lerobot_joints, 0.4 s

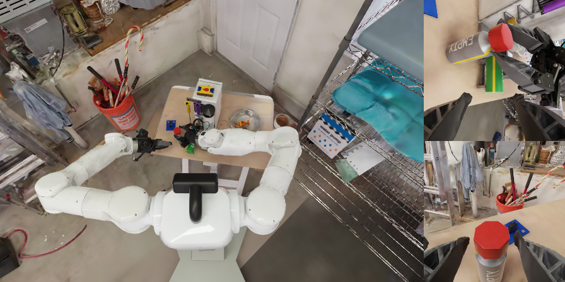R joints -10 -64 -24 -97 83 0 -15, 459 139 103, 45 76 -47, 86 -51 1, 51. L joints 15 -8 17 -101 -120 37 -24, 373 183 105, 25 -84 -49, -13 -53 84, 55. Camera -152 -43 1199, 45 0 -89, 2 -100 0
{"right_j1.pos": -10.3, "right_j2.pos": -64.0, "right_j3.pos": -23.7, "right_j4.pos": -97.1, "right_j5.pos": 83.0, "right_j6.pos": -0.1, "right_j7.pos": -14.8, "right_grip.pos": 63, "left_j1.pos": 15.5, "left_j2.pos": -7.7, "left_j3.pos": 17.2, "left_j4.pos": -100.8, "left_j5.pos": -119.8, "left_j6.pos": 36.7, "left_j7.pos": -24.1, "left_grip.pos": 67}

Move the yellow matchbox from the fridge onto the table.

{"right_j1.pos": -10.1, "right_j2.pos": -63.8, "right_j3.pos": -23.5, "right_j4.pos": -97.3, "right_j5.pos": 83.0, "right_j6.pos": -0.4, "right_j7.pos": -14.7, "right_grip.pos": 63, "left_j1.pos": 15.4, "left_j2.pos": -7.7, "left_j3.pos": 17.2, "left_j4.pos": -100.8, "left_j5.pos": -119.8, "left_j6.pos": 36.7, "left_j7.pos": -24.1, "left_grip.pos": 68}
